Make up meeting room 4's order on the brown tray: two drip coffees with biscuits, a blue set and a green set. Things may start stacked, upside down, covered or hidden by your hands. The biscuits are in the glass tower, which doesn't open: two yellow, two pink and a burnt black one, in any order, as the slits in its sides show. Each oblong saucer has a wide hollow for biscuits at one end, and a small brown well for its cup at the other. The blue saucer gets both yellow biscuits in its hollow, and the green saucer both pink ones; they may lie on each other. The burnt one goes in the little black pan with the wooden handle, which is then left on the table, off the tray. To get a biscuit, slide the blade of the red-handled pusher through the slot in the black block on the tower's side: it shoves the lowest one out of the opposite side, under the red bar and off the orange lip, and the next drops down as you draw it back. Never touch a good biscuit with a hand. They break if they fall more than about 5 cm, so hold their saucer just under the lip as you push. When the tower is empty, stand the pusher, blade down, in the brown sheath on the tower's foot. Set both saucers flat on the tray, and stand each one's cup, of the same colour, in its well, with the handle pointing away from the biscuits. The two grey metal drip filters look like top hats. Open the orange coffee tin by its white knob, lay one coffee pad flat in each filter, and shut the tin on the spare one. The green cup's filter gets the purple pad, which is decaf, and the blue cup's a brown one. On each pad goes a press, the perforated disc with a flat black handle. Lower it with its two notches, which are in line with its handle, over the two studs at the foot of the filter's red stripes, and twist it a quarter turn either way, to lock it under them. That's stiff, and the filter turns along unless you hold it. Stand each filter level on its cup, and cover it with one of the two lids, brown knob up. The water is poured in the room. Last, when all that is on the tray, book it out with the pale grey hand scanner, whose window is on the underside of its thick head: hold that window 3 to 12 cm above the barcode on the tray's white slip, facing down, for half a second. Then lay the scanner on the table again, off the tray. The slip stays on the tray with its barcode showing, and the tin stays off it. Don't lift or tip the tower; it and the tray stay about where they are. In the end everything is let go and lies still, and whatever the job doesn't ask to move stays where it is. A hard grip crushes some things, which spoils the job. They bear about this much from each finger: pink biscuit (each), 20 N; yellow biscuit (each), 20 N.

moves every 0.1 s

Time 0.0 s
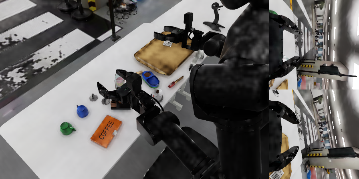C552 R530665488423517561564517575097e643645390 L466658392430504571571499570097e561642277

L506504503498503500500
L512508506497506500500
L525517512494513500490e478494480
L535524516490518501490e472492477
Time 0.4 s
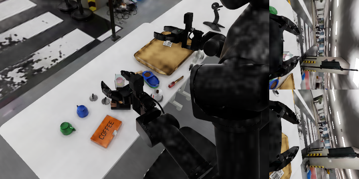C552 R530665488423517561564517575097e643645390 L473662395440509579580504560093e557641273

L545531521487523501482
L551534525487526501486
L552534526486527501481
L552536526485527501487
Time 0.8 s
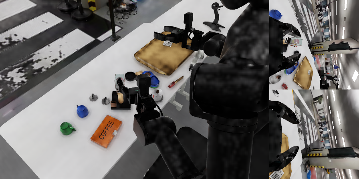C552 R530665488423517561564517575097e643645390 L494677405472526593596513525073e545639269

L553534526486527501482
L552534526486527501487
L552534526486527502481
L551533526487527502487
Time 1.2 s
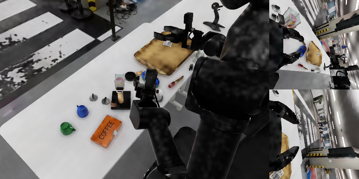C552 R530665488423517561564517575097e643645390 L516692415508545589597516483054e532642277

L552534526486527501484
L551534526486527501489
L551533527487527501489
L550535526486527502494
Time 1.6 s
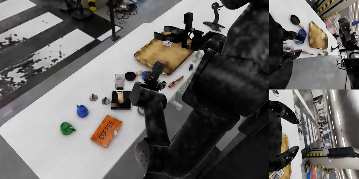C552 R530665488423517561564517575097e643645390 L538706424540561568583508444040e523645297

L545531523488524502500
L538526521490521502500
L525521513492515501500
L515513510495509501500
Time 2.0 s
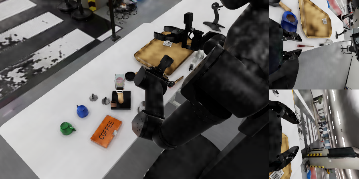C552 R530665488423517561564517575097e643645390 L552715431554569547565501424038e520644318

L505508503497504501500
L502502501e495497506
hold
L498501500
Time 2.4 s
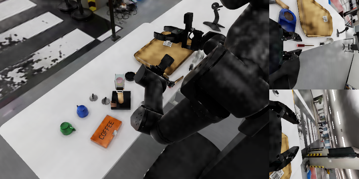C552 R530665488423517561564517575097e643645390 L553716432555570545563500423038e519643322

hold
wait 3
L504504503
L508508506
L514514509
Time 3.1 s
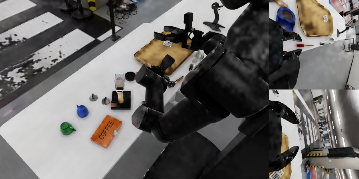C552 R530665488423517561564517575097e643645390 L555719434555570545564500423038e520643324

L515520510500501501500
L510522506e504496518
L505521503e500495515
L499516500
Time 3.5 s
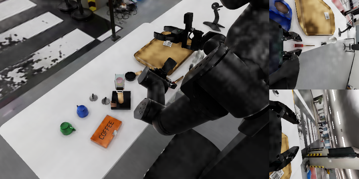C552 R530665488423517561564517575097e643645390 L558727436554571545563501422038e522642330

L501510500
L500505500500500499462
L500502500500500499462
L500500500500500500472
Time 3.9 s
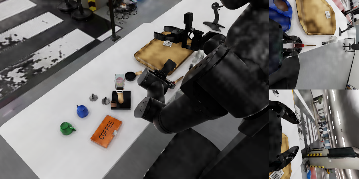C552 R530665488423517561564517575097e643645390 L559729436555571545563500422016e523642331

L500500500500500500485e496498502
L500500500500500500485e496498502
L499500500500501501485
hold
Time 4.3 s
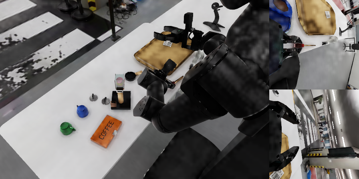C552 R530665488423517561564517575097e643645390 L559729436555571544563500422016e522642331

hold
hold
L500499500
L500497500
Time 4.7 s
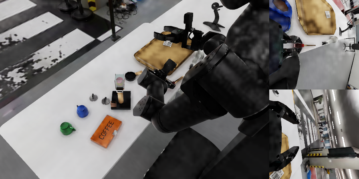C552 R530665488423517561564517575097e643645390 L559729436555571544562500422016e522642331

L500494500
L501491501
L500488498
L499485496501499501490e487498488
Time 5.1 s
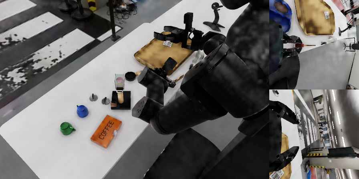C552 R530665488423517561564517575097e643645390 L558725436554571545563500422016e520642328

L495482487503497505490e482500473
L493479478504497509490
L491475466506496511490
L491473459508494513490
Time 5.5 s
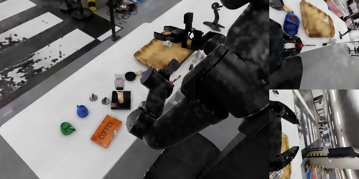C552 R530665488423517561564517575097e643645390 L551717426539575553567516428016e513641312

L487474452509493515490
L488474451509493516490
L483477450509493517490
L483479451509493517490
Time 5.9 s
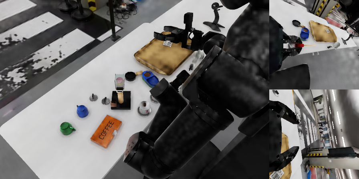C552 R530665488423517561564517575097e643645390 L541707407511574567567544440016e511637288

L478484451508492517490
L476486452509491517490
L470490454509491518490
L468493454508491519490
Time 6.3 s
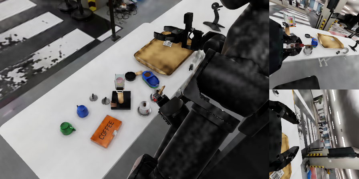C552 R530665488423517561564517575097e643645390 L529701392485564576560567455016e512630271

L462496459509490520490
L460499462509490520490
L454501466509489522490
L450501471509489522490e517502491
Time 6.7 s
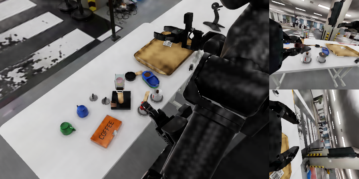C552 R530665488423517561564517575097e643645390 L508698376453539580537590478016e516626263

L447503477509489522490
L444504481510488523490
L450504488509490520490
L456504492507491517490
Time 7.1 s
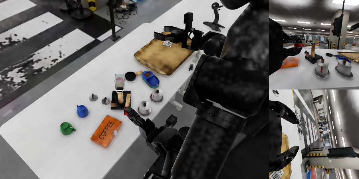C552 R530665488423517561564517575097e643645390 L488698370434510575510599496016e522632265

L467502496505494512490
L477501499503496508490
L488500499501498504490
L496500500
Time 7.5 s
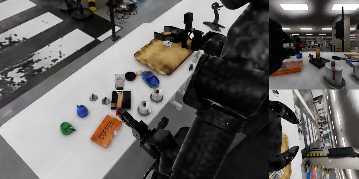C552 R530665488423517561564517575097e643645390 L481698370430501572501600500016e524635269

hold
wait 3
R500506495498501497500
R499512490495501495500
R498525479490502490500e510497508
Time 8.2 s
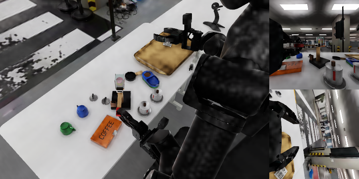C552 R531669486426525562566517573097e643645390 L481698369430501572500600500016e524635269

R498535471486503485500e509498513
R495543460483502480494
R494547456480503479494
R492546455480504479492e463511504
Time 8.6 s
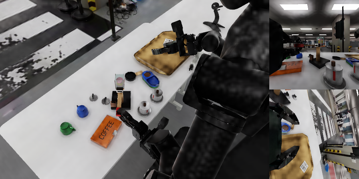C552 R531690470442561554576514564092e638647392 L481698369430501572500600500016e524635269

R492546456480504479494e453510505
R492548458480504478495
R491548457479505478500
R492543463482504481500
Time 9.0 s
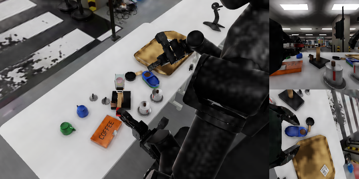C552 R530710452470589535583506555087e620649396 L481698369430501572500600500016e524635269

R495539470484503483500
R497528478489502487500
R496518487493501492500
R497508493497501497500
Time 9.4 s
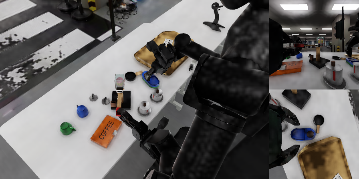C552 R529720443486596522585500552087e611649402 L481698369430501572500600500016e524635269

R499503498
hold
hold
hold
R499505500500499499500
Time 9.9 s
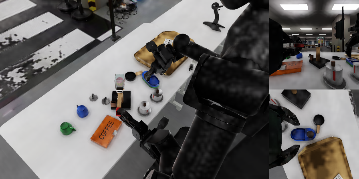C552 R529721443486597522585500552087e610649403 L481698369430501572500600500016e524635269

R498510500499498499500
R497515501e504498519
R497518503500498500500e507498522
R500516502
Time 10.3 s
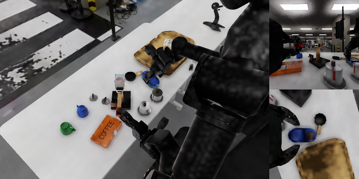C552 R528727443486597521584500554087e612648408 L481698369430501572500600500016e524635269

R500510501
R500504501501500500460
R500501501501500500460e506497516
R500500500500500500460e506497516
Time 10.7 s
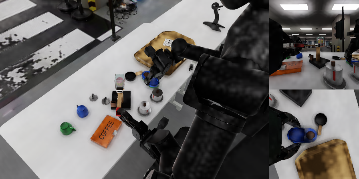C552 R527729443486597521584501554072e613648411 L480698369430501572500600500016e524635269

R502501503501499499460
R501501501500500499460
R501501501500500500460
hold
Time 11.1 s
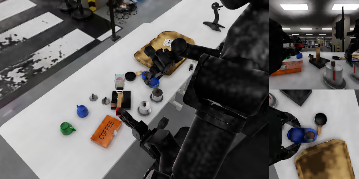C552 R527729443486597521584500554072e613647412 L480698369430501572500600500016e524635269

hold
hold
hold
R501499500
R501497500
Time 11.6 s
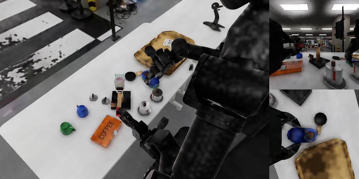C552 R528729443486597521584500554072e613647413 L480698369430501572500600500016e524635269

R500493500
R498489500e504497512
R498485503500503500490e505497514
R500483508501505500490
